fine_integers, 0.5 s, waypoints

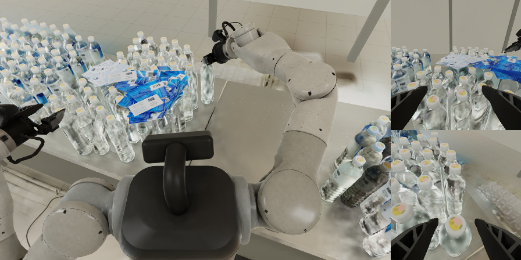R 684 -105 241, 59 49 -64, 64 -77 0, 56. L 352 412 319, 90 -35 -26, -36 -93 2, 82. Camera -188 -31 844, 63 0 -77, -4 -100 -3
68439,-10542,24116,-24590,-8838,-11516,5636,35180,41186,31896,22817,-4124,17507,8240

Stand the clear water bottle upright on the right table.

68770,-10101,23395,-24527,-8928,-11441,0,35180,41186,31896,22817,-4124,17507,8240
